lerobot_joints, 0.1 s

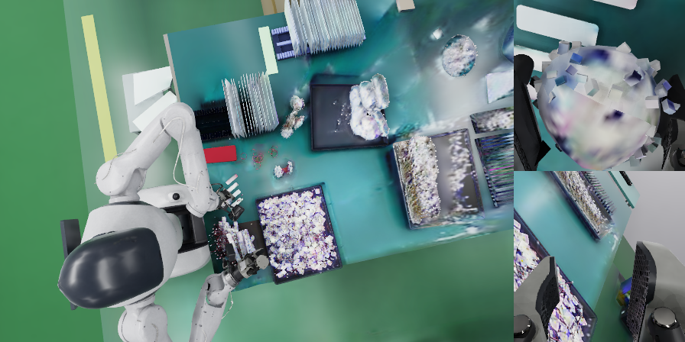R joints -52 -23 18 -128 -101 39 20, 429 -130 213, 89 44 12, 17 -57 80, 39. L joints -21 -54 33 -130 -4 44 -51, 299 114 74, 25 -3 -97, -73 -66 -17, 61. Camera 440 71 1373, 2 12 -99, 98 -19 0
{"right_j1.pos": -51.9, "right_j2.pos": -22.9, "right_j3.pos": 17.6, "right_j4.pos": -127.5, "right_j5.pos": -100.9, "right_j6.pos": 39.4, "right_j7.pos": 19.6, "right_grip.pos": 32, "left_j1.pos": -21.4, "left_j2.pos": -53.8, "left_j3.pos": 32.5, "left_j4.pos": -130.3, "left_j5.pos": -3.6, "left_j6.pos": 43.7, "left_j7.pos": -50.9, "left_grip.pos": 51}

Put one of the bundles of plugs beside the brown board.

{"right_j1.pos": -51.9, "right_j2.pos": -22.9, "right_j3.pos": 17.6, "right_j4.pos": -127.5, "right_j5.pos": -100.9, "right_j6.pos": 39.4, "right_j7.pos": 19.6, "right_grip.pos": 33, "left_j1.pos": -18.7, "left_j2.pos": -57.7, "left_j3.pos": 30.8, "left_j4.pos": -132.5, "left_j5.pos": -5.0, "left_j6.pos": 49.6, "left_j7.pos": -50.4, "left_grip.pos": 42}
